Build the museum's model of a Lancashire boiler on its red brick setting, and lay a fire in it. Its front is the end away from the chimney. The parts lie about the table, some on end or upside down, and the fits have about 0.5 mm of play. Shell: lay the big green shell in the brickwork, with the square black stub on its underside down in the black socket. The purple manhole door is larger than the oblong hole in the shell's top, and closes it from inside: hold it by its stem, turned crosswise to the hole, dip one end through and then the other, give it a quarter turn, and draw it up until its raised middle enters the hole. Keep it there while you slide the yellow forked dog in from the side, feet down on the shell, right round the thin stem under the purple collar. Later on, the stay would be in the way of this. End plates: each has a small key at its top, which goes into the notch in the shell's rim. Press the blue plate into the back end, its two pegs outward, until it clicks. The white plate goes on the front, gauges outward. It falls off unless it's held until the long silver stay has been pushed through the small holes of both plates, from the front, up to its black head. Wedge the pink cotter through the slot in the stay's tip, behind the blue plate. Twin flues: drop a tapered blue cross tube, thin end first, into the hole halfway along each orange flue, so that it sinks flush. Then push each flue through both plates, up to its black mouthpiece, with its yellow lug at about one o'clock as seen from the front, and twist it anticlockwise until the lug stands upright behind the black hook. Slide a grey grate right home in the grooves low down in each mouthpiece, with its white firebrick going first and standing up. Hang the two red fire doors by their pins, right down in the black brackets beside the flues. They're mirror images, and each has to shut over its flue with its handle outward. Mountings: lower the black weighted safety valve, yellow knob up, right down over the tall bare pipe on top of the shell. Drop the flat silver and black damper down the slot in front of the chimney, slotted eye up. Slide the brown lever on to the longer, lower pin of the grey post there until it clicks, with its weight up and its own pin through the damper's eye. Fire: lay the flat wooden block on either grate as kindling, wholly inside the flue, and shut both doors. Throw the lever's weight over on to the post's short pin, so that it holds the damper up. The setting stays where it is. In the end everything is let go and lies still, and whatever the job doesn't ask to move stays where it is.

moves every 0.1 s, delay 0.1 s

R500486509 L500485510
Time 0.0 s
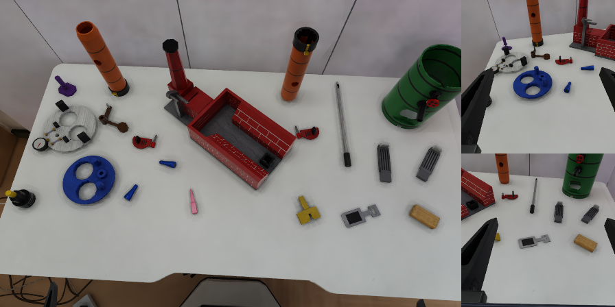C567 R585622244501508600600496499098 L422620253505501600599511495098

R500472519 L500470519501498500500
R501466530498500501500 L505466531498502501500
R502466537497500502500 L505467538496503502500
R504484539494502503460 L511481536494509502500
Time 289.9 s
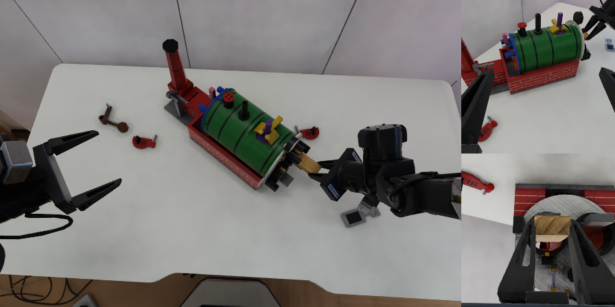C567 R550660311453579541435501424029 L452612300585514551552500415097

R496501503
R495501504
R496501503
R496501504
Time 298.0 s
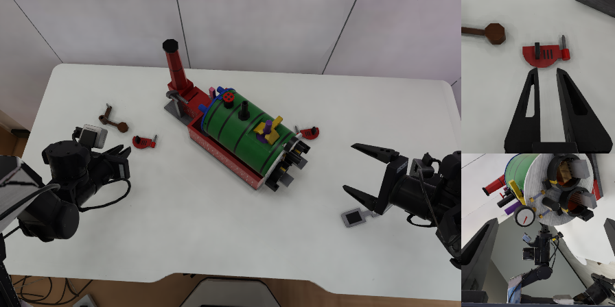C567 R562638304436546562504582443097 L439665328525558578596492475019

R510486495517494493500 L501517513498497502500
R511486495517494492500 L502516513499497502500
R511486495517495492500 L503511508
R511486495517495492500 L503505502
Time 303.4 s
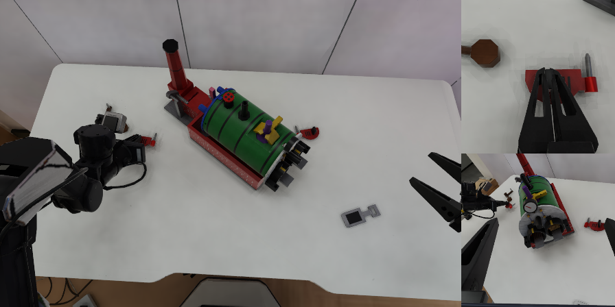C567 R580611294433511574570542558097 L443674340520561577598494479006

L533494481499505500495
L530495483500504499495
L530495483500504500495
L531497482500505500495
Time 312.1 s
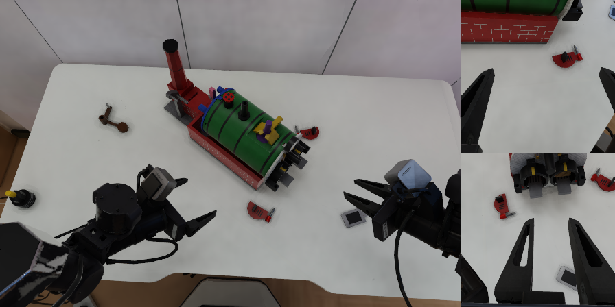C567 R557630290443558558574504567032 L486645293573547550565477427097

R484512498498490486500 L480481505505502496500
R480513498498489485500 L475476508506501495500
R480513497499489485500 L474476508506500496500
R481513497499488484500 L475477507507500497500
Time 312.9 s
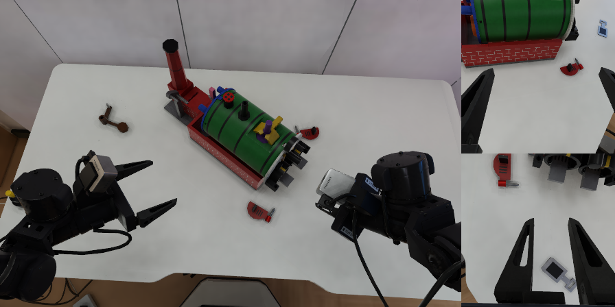C567 R546640289459581542549481585032 L470630296581532550557482420097

R482511497500487486500 L475476507510501498500
R483511498500487486500 L475476508510500498500
R483512497500487485500 L475476507510500498500
R483512498500487485500 L477479506509500499500
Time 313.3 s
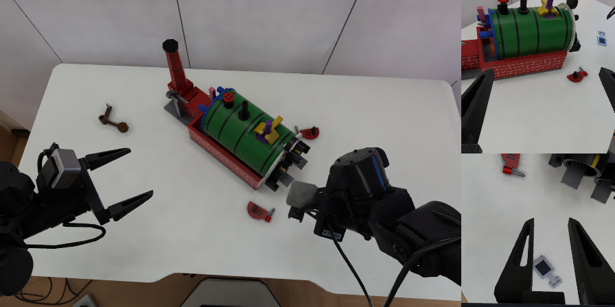C567 R540644288470588536528473592032 L461621298584522550553489416097

R483512497500486486500 L478480506508500499500
R484511498501486486500 L480481506509500500500
R484511497501487486500 L480481506509500500500
R484511497500487486500 L487488504505500500500
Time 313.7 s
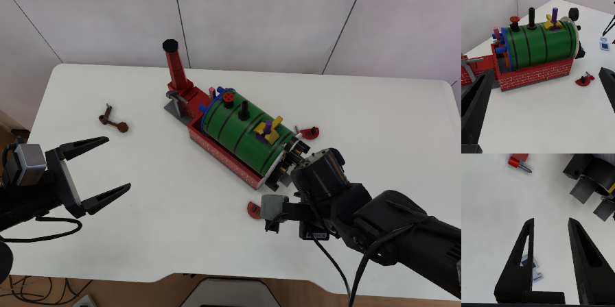C567 R535648288483593532505468595032 L454614299585515550551497414097

R484512497500486485500 L493494504
R484512498501486485500 L497498502
R484512497501486486500 L498498501
R484511497501486486500 L498498501
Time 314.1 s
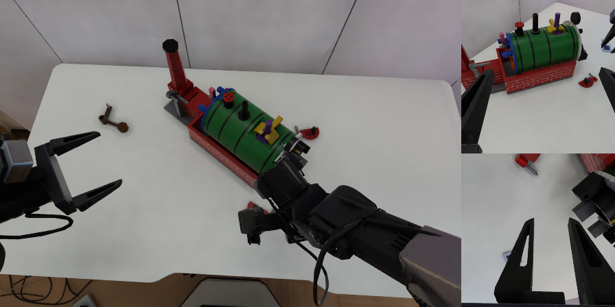C567 R530652287497595531481469593032 L452612300585514550551498414097

R485511497501486486500 L498498501
R484511497501486486500 L499498501
R485511497501487486500 L499499500
R485512498502487486500
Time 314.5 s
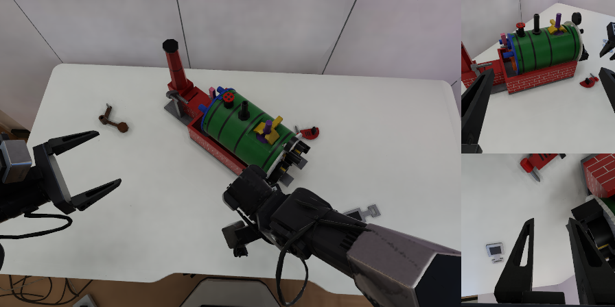C567 R525656287510594533458474587032 L452612300585514551551499414097

R485512498502486486500
R485512497501486486500
R485512497501487486500
R485512498501487486500
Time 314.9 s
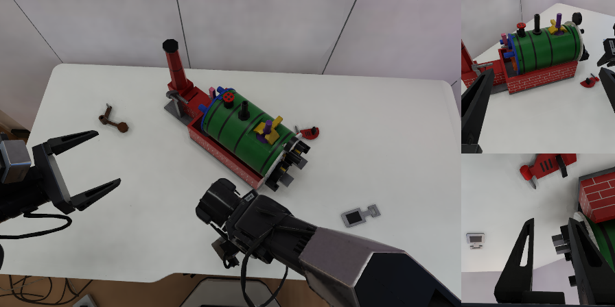C567 R521659287520591537440481578032 L452612300585514551551499414097

R485513497501486485500
R486512498501487486500
R487512497501488488500
R490509498501492491500
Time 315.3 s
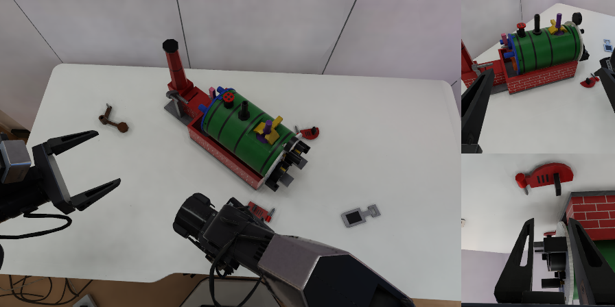C567 R516663287531585543425494566032 L452612300585514551551500414097

R494508500501495494500
R496507502501496496500
R498508502500496496500
R497508502500496496500
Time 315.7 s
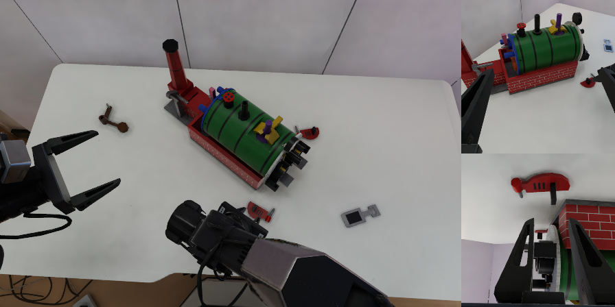C567 R514667287535581546419502558032 L452612300585514551552500414097

R497508502501497497500
R497507501501497497500
R497505500
R497503499
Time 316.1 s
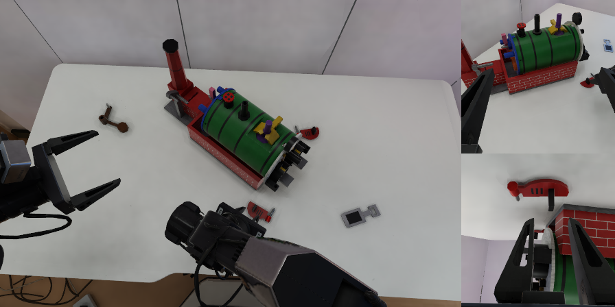C567 R514669288537580548417505555032 L452612300585514551551500414097

R498501500
R498500500
R498500500
hold
hold
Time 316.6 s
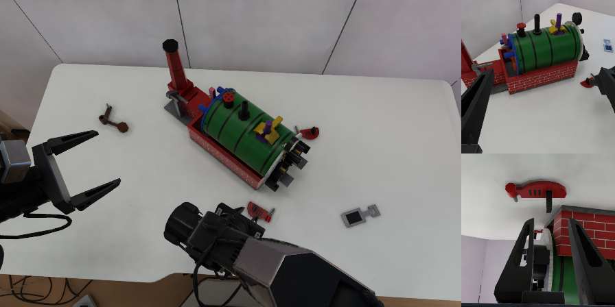C567 R513669288537579548417505555032 L452612300585514551551500414097

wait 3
R504507504
R508513509
R511517510
R513518511
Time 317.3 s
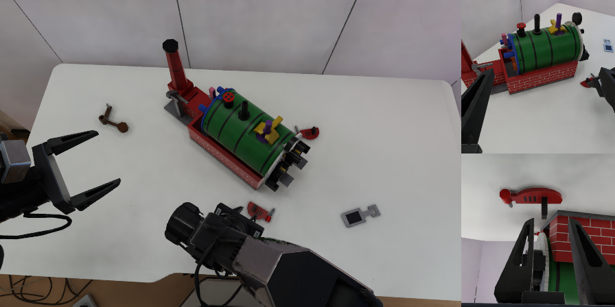C567 R513672289536579549415505553032 L452612300585514551551500414097

R511515509
R509511507
R506506505
R504503503
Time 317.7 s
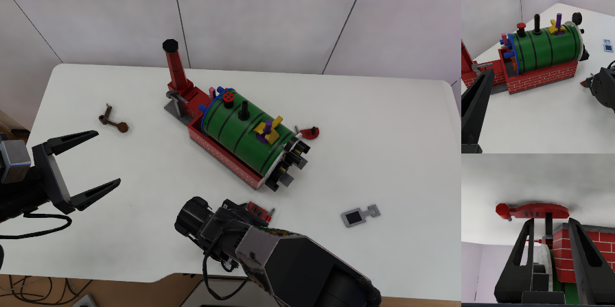C567 R516677292536579549416505554032 L452612300585514551551500414097

R503501501500501500468
R502500501500501500468
R503500501500501500483
R502500501
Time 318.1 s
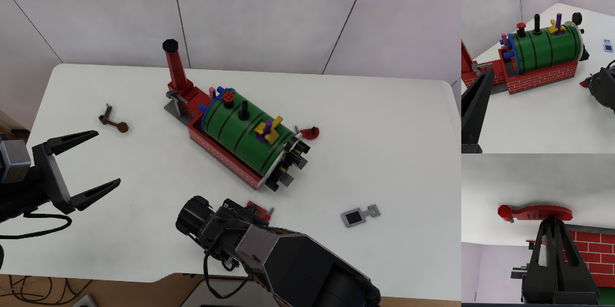C567 R516677293536579549416505554006 L452612300585514551551500414097

R502500501
hold
R501488500500502502496
R502475500501504504496
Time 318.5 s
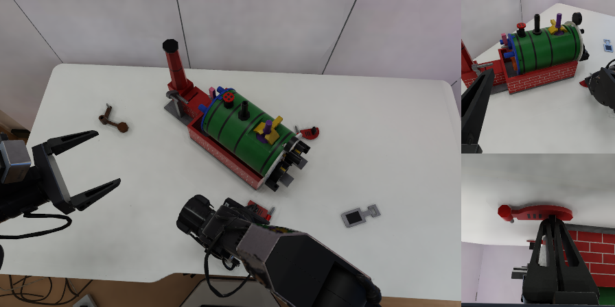C567 R517677293537579549416505554006 L452612300585514551551500414097

R503469501502508510496
R503471502503511515496
R505475503504512516496
R506479502504512515496
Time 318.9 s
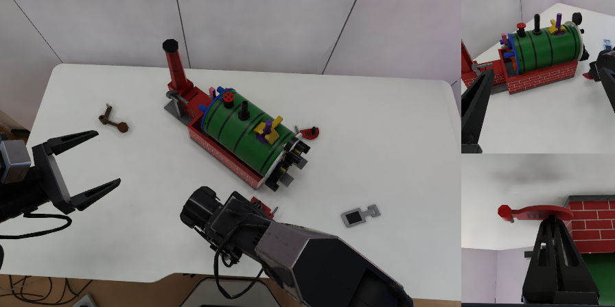C567 R518668293531583547424492564006 L452612300585514551551500414097

R506480501503512515496
R506480501503512515496
R506480503503513515496
R505482503503513515496
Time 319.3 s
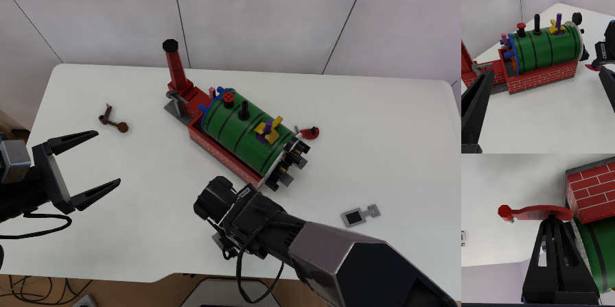C567 R521661293522586546439475575006 L452612300585514551551500414097

R505484503503513515496
R506485502503512515496
R506486503502512515496
R506487503502513515496
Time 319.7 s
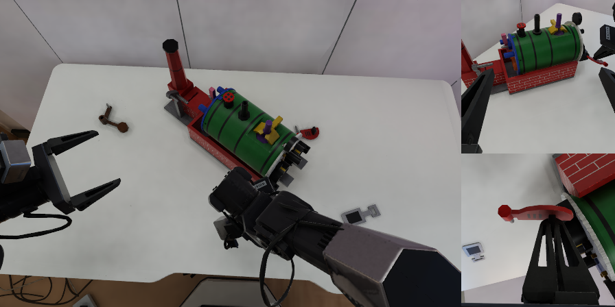C567 R523655294512588546461461583006 L452612300585514551551500414097

R506488504502513515496
R506490503502512515496
R506491504502513515496
R506492503502513515496
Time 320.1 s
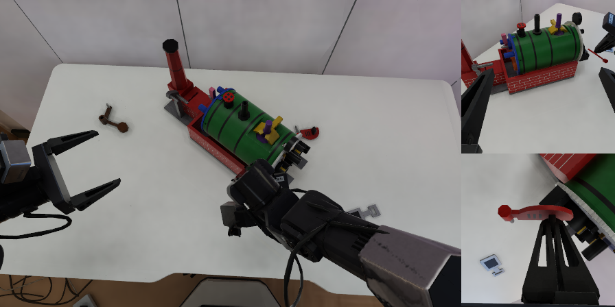C567 R525652295502588547486453587006 L452612300585514551551500414097

R506492504502512515496
R507493504502512515496
R507494505501513515495
R506495504501512515495
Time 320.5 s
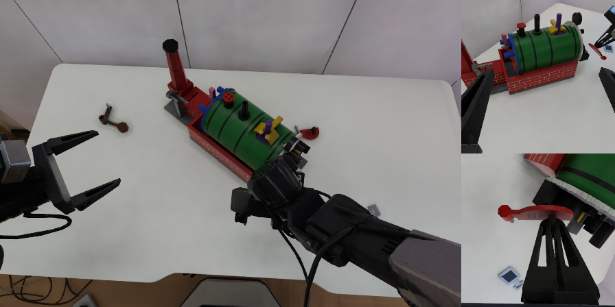C567 R527650296492586550512451586006 L452612300585514551551500414097

R506495505501512515495
R507495504501512515495
R507496505501512515495
R507497505501512515495
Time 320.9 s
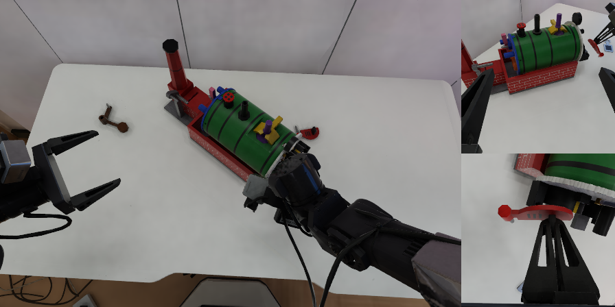C567 R530649298483583553537455581006 L452612300585514551551500414097

R506498505501512516495
R506498505500512516495
R507498505500511516495
R507497505501511516495
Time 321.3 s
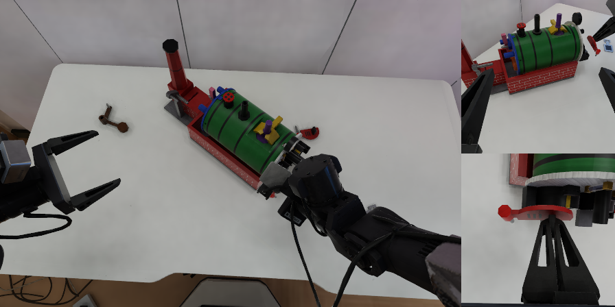C567 R532648300474578558559466573006 L452612300585514551551500414097

R508498505500511516495
R507498505500510516495
R508499506500510516495
R507500505500510516495
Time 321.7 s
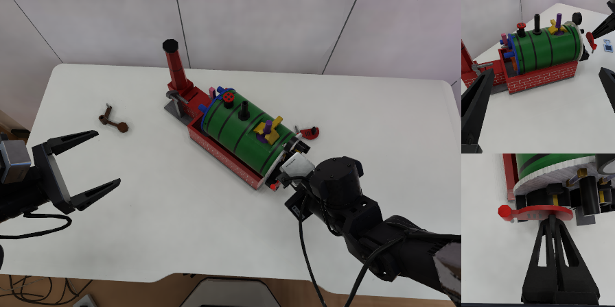C567 R534648302466570562576481563006 L452612300585514551551500414097

R507503505500509515495
R507505504500508514495
R505509502499505508495
R503509500499502503495
